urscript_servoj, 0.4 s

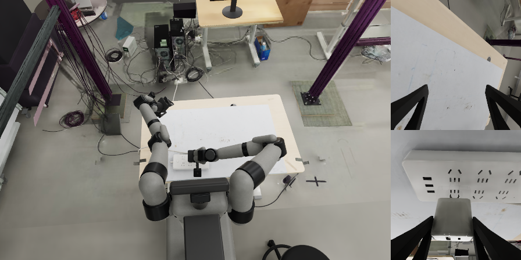R joints -64 40 -97 -122 -63 8 -66, 329 -9 97, 38 -1 -93, 5 100 1, 47. L joints -53 -17 59 -47 -15 79 -19, 626 148 172, 44 -54 -72, 30 -67 68, 73. Camera -198 16 1300, 50 -2 -86, -5 -100 -1
servoj([-1.1100, 0.6961, -1.6904, -2.1286, -1.1040, 0.1415, -1.1597]) # right
rq_move(122) # right
servoj([-0.9257, -0.3043, 1.0263, -0.8175, -0.2562, 1.3826, -0.3340]) # left
rq_move(48) # left

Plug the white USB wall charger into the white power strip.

servoj([-1.0985, 0.6829, -1.6986, -2.1129, -1.1201, 0.1483, -1.1579]) # right
rq_move(250) # right
servoj([-0.9323, -0.2909, 1.0202, -0.7901, -0.2280, 1.3763, -0.3123]) # left
rq_move(46) # left
